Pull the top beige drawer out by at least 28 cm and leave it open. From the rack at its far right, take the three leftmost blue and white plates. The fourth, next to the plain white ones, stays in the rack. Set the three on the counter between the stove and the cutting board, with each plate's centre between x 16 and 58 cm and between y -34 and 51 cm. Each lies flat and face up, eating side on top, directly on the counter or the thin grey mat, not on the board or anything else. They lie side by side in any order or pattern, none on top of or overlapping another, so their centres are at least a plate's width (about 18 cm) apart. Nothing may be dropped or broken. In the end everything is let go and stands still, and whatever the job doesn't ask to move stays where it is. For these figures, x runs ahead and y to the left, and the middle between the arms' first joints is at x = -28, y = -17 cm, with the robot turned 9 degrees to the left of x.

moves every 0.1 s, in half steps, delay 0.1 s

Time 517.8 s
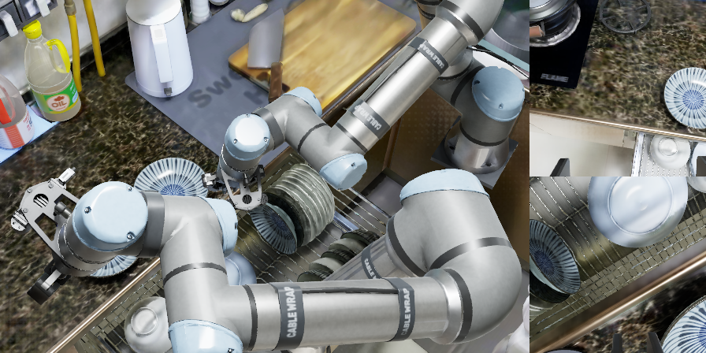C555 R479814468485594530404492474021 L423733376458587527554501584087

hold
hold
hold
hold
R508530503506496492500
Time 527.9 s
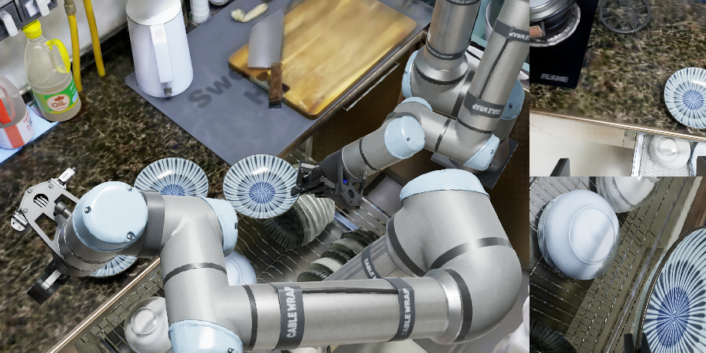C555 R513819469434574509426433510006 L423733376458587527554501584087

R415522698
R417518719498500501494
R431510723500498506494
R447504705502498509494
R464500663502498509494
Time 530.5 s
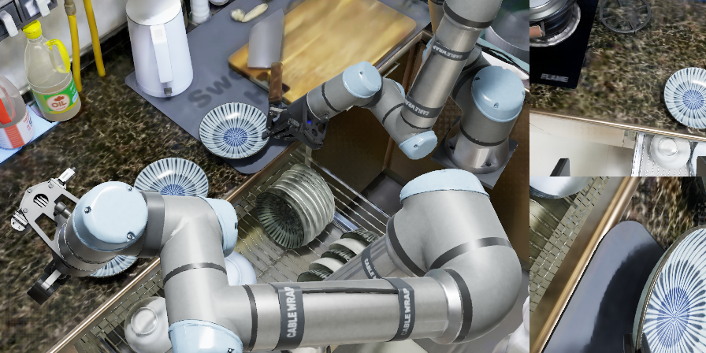C555 R498827515432573509428432509006 L423733376458587527554501584087

R500514500
R499510498499500498515
R499508498499500498515
R499506498499500498515
R499504498499500498515
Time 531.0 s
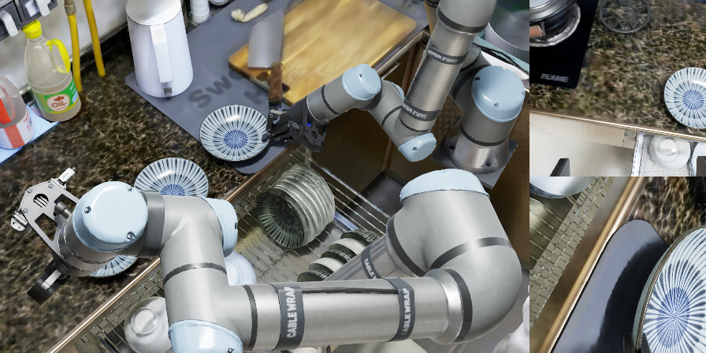C555 R498829515432573509428432510009 L423733376458587527554501584087

R509494498500500500509
R517486498
R526478496
R530470495
R530468495
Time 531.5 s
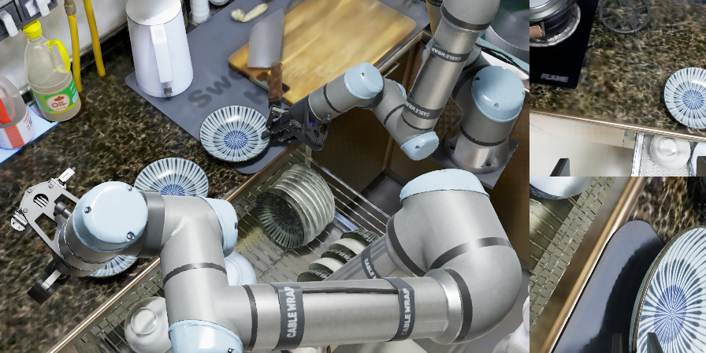C555 R499828515432573509428432510021 L423733376458587527554501584087

R529466494
R529464494
R529464494
R528462492502500499514
R528462492502500499514
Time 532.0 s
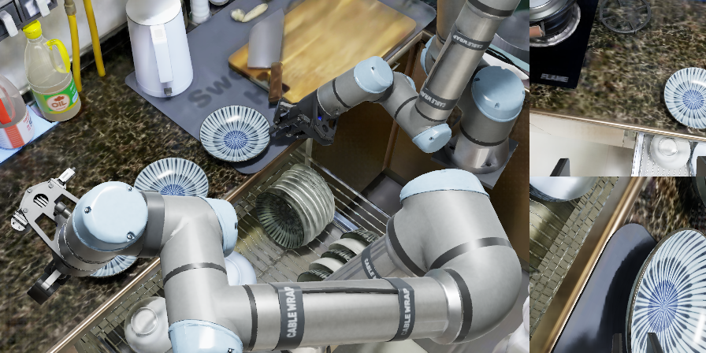C555 R503822514432573509428432510021 L423733376458587527554501584087

R526462493500500497527
R526462493499500498527
R523462493500500500530
R523460493500500500526
R522460492500500500531
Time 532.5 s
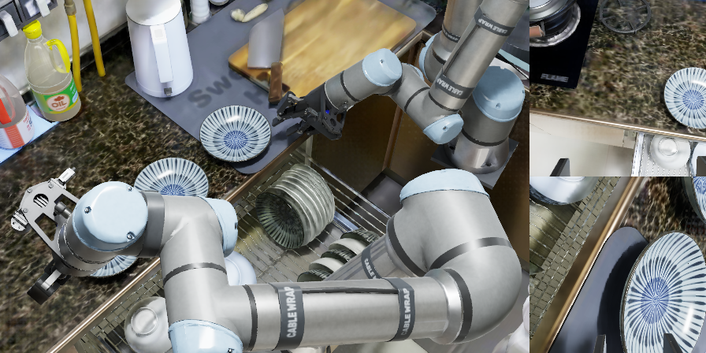C555 R507816513432573509427432510045 L423733376458587527554501584087

R522460492502500499526
R520460493502500499531
R519458491502500499527
R513468494500500500517
R509478495500500500513
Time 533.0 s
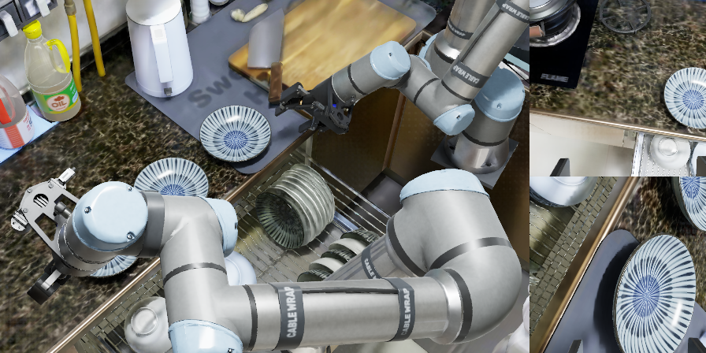C555 R510810512433573509427432510078 L423733376458587527554501584087

R505488496500500500505
R503494497
hold
hold
hold
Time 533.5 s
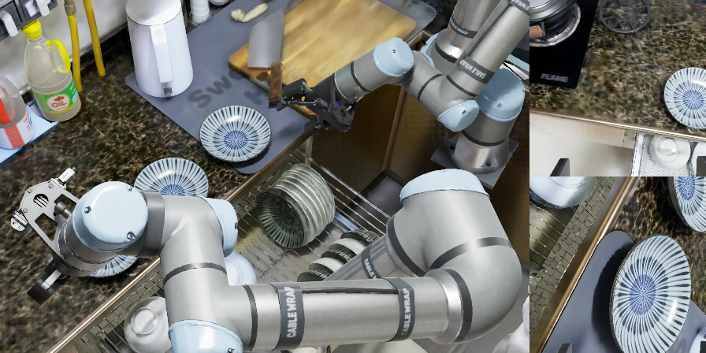C555 R511808512432573509427432510087 L423733376458587527554501584087

hold
hold
hold
hold
hold
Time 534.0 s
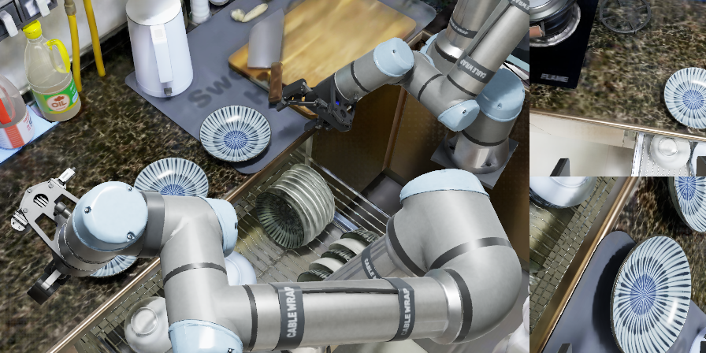C555 R511808512433573509427432510087 L423733376458587527554501584087

hold
hold
hold
hold
hold
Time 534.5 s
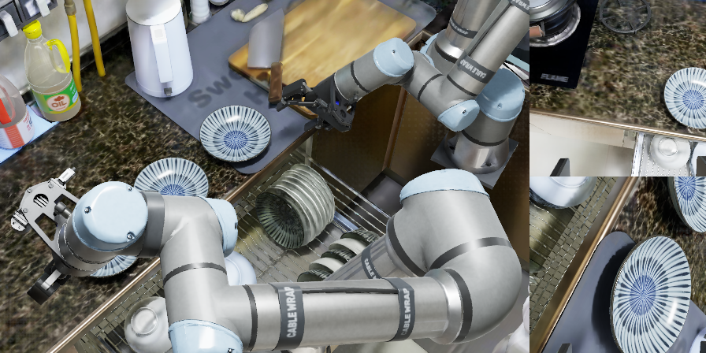C555 R511808511433573509427432510087 L423733376458587527554501584087

hold
hold
hold
hold
hold
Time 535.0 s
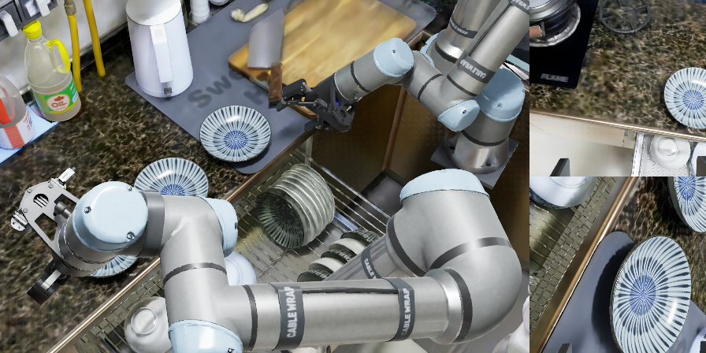C555 R511808511433573509427432510087 L423733376458587527554501584087

done
